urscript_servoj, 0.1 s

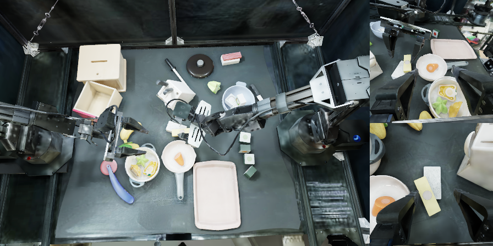R joints -1 9 34 -53 18 66, 49 -27 53, 24 55 -80, 94 -35 5, 60. L joints 1 -13 66 16 -34 -20, -29 97 144, -14 -94 -32, -98 10 16, 60. Camera -236 -19 891, 33 -2 -94, -4 -100 0
servoj([-0.0155, 0.1592, 0.5981, -0.9179, 0.3157, 1.1597]) # right
rq_move(0) # right
servoj([0.0137, -0.2336, 1.1488, 0.2798, -0.5967, -0.3526]) # left
rq_move(0) # left

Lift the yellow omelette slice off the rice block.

servoj([-0.0388, 0.1333, 0.5899, -0.6137, 0.3236, 0.7737]) # right
rq_move(23) # right
